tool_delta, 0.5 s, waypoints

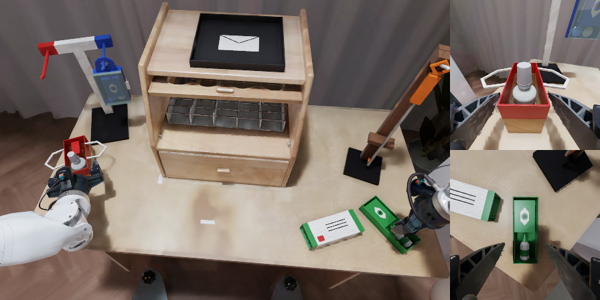R 484 752 270, -8 99 12, 85 0 53, 76. L -443 749 439, -32 38 87, 94 0 35, 87. Camera 821, 0 83 56, 100 0 0

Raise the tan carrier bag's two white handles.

R500500500500500500501 L539500501500501500501
